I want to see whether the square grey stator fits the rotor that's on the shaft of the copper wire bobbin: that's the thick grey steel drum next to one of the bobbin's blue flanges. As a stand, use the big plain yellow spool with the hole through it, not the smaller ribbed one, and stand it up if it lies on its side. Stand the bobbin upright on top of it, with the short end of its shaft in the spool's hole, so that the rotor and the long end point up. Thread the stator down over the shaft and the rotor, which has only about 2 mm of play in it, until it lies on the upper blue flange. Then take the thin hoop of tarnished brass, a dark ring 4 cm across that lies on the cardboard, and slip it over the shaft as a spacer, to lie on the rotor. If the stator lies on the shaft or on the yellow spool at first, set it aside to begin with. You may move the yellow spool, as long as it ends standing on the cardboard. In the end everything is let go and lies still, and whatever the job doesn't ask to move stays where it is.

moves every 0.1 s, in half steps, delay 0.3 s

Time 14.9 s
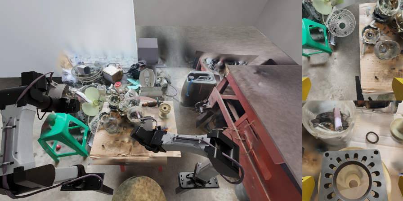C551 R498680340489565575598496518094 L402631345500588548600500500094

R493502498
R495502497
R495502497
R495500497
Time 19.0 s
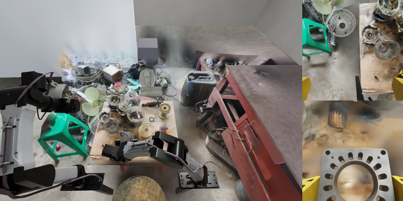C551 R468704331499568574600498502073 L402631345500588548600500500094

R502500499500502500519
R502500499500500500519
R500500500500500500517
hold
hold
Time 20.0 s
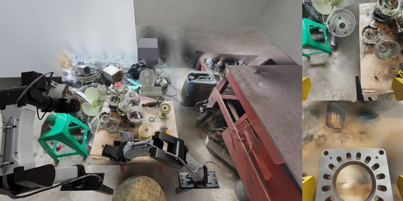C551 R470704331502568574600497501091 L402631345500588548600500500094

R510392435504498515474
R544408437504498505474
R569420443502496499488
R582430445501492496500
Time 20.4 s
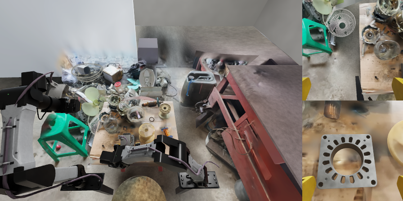C551 R472696321503568573600492503078 L402631345500588548600500500094

R591438455500488494500
R598444463500484492500
R608460477497484490500
R612474484495482491500
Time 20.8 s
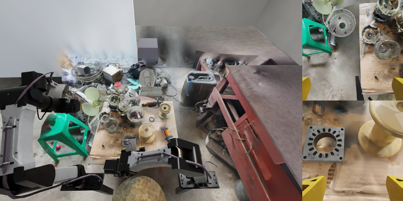C551 R486686312506568573598484507066 L402631345500588548600500500094

R626490503495482489500
R634504516494480487500
R629518527496476485500
R627528536496474478500
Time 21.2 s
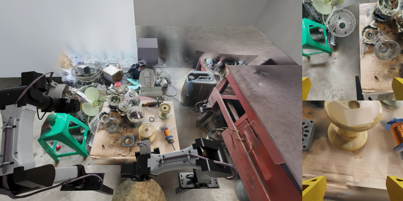C551 R510683310505568574596477515066 L402631345500588548600500500094

R602530535496474478500
R580530533495472476500
R545522525496476480500
R523518516499478482500
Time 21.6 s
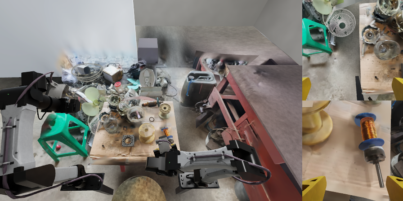C551 R530687316503568574594473521066 L402631345500588548600500500094

R504510507499484488500
R502504501498488492500
R498500499498492499500
R496498499
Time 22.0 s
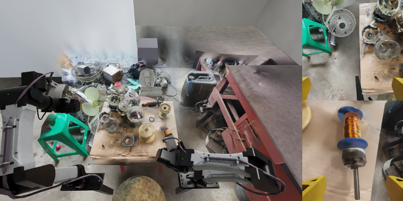C551 R536690319503567574589465528066 L402631345500588548600500500094

R496498499
R496498499
R496500499
hold
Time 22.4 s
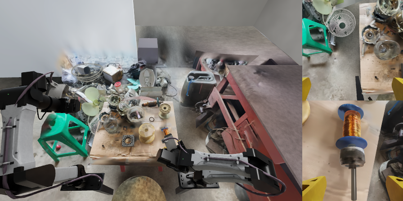C551 R536690320503567574588463530066 L402631345500588548600500500094

hold
hold
hold
hold
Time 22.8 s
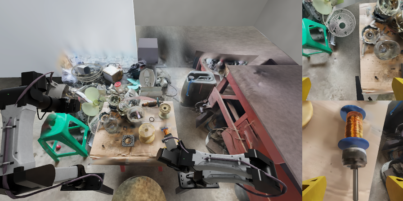C551 R536690319501568573588465532066 L402631345500588548600500500094

R505520517502502491500
R508540535505504480500
R512554542502500477500
R516556541498496480500
R509534533499494488500
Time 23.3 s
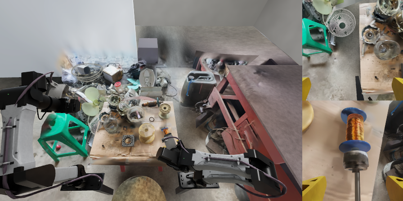C551 R534692322501567574590466529066 L402631345500588548600500500094

R504520522498492492500
R500510508498492494500
R501508502498494494500
R499506498496496495500
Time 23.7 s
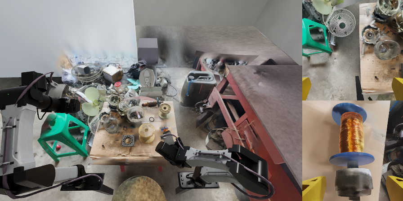C551 R536699329505566575588462527066 L402631345500588548600500500094

R500504500
R500504500
hold
hold
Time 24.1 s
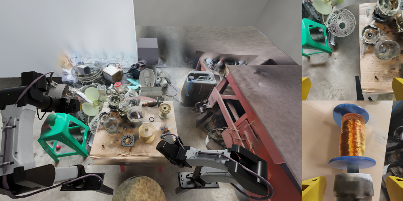C551 R536699329504566575587461529066 L402631345500588548600500500094

hold
R498498501500500500460
R498498501500500500460
R498498501500500500460
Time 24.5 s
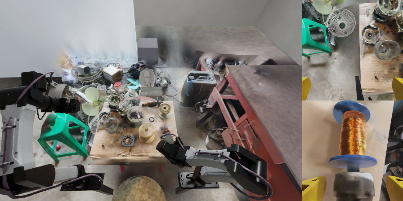C551 R536700329505566575587460530066 L402631345500588548600500500094

R498498501500500500461
R498498501500500500461
R498498501500500500461
R481446507507502510490 L523516485498500499500
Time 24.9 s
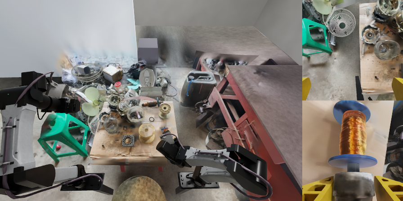C551 R536700329505566575587460530039 L402631345500588548600500500094

R465394516514504519490 L546532470496498499500
R459364522506516529490 L580554452491496498500
R449340531503532539490 L599562438489492497500
R440342536494546552490 L604574435491488498500
R435358535486556560490 L600582442494482502500
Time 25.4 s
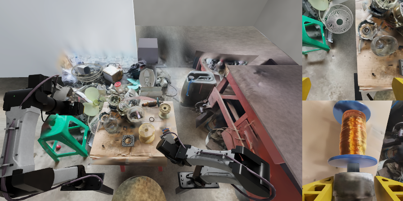C551 R537694328508571570585458533039 L410637341503590544600499496094

R434384532479560564490 L595588446504478505500
R431400528473562566490 L590592451510474505500
R433412526471560567490 L584602459517470510500
R432420524469560565490 L582610466522468512500
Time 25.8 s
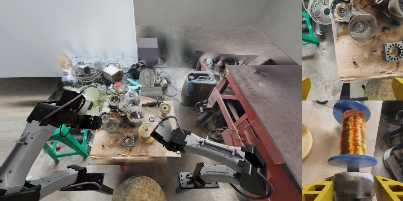C551 R529674330509582556596478517039 L432652330505593538600499491094

R433426519466558564490 L576612474534470511500
R432430518463556561490 L573612479544470508500
R432436516461556561490 L563606488559474504500
R433438513460554562490 L558602498570478498500
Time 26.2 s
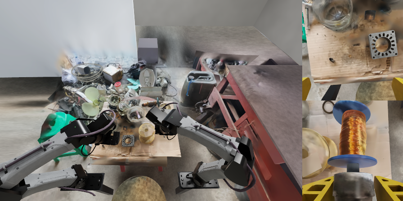C551 R521665333501594535599503488039 L451672321500590544600504492094

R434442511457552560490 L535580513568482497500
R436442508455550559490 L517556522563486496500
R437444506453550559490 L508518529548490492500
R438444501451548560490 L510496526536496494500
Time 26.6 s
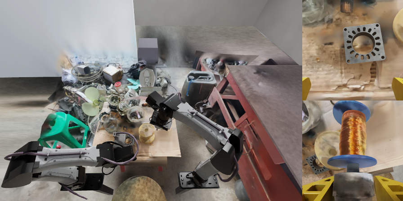C551 R513659335485598513588519457039 L465693317497575566600506498094

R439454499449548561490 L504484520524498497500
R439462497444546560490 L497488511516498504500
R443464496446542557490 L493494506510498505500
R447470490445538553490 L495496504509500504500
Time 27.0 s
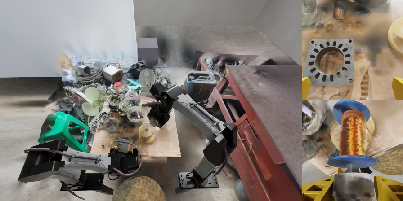C551 R507656337461592494565523427039 L468695320499562578600499502094

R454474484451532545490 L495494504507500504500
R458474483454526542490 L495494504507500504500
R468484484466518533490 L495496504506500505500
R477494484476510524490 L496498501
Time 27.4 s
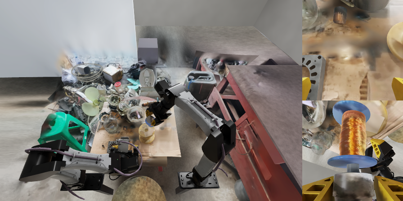C551 R502655339443581486545517413039 L468695320498561579600500502094

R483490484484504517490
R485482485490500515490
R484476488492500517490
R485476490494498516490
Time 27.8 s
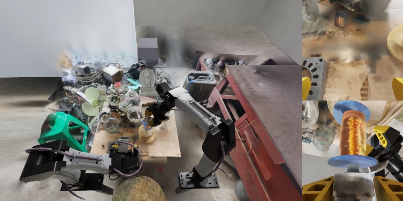C551 R500657338437575482536509407039 L468694321498559581600501502094

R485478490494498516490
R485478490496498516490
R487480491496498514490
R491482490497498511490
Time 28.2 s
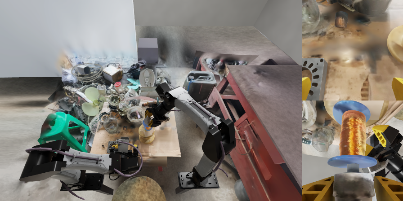C551 R500657338436574482536508407039 L467694321497559581600501502094

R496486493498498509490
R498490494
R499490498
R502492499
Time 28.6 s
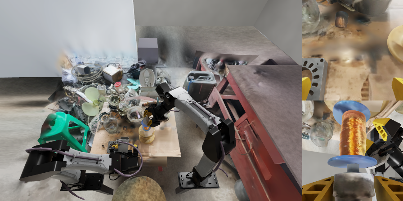C551 R498656337432571479536507407039 L467694321497559581600501502094

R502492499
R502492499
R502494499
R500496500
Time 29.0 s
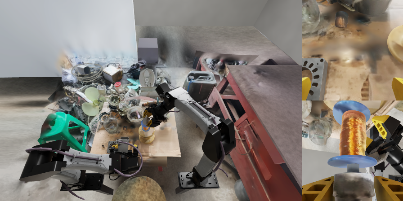C551 R498655337432570479536507407039 L467694321497559581600501502094

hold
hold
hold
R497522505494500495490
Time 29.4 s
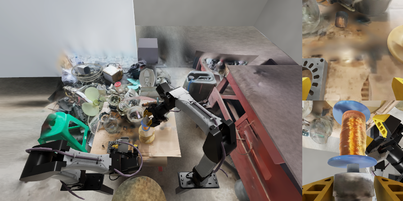C551 R498655337431570479536508407039 L467694321497559581600501502094

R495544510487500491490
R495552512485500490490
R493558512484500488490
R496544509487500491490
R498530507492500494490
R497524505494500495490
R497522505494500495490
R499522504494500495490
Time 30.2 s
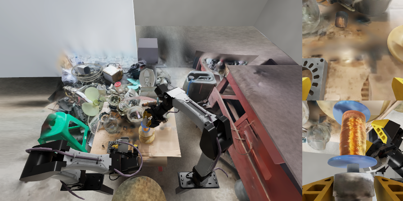C551 R497659338433570476536503407039 L467694321497559581600501502094

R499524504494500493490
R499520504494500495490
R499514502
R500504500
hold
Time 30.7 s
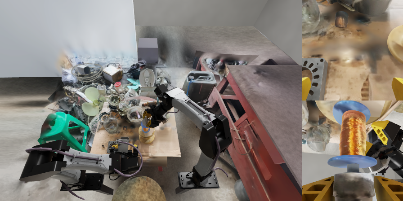C551 R497661338434571475536501407039 L467694321497559581600501502094

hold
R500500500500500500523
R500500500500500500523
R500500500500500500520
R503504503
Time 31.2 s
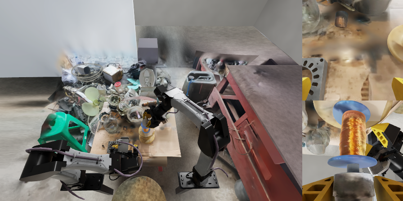C551 R497662339434571474536500407041 L467695321497559581600501502094

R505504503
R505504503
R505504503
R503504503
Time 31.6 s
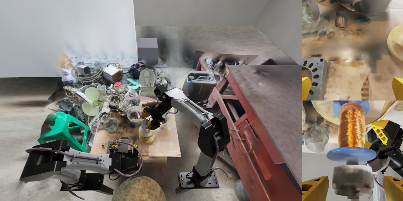C551 R497661338433569473537500407060 L467695321497559581600501502094

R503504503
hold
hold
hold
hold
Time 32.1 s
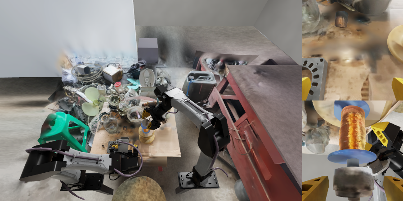C551 R497662338434571474536500407060 L467695321497559581600501502094

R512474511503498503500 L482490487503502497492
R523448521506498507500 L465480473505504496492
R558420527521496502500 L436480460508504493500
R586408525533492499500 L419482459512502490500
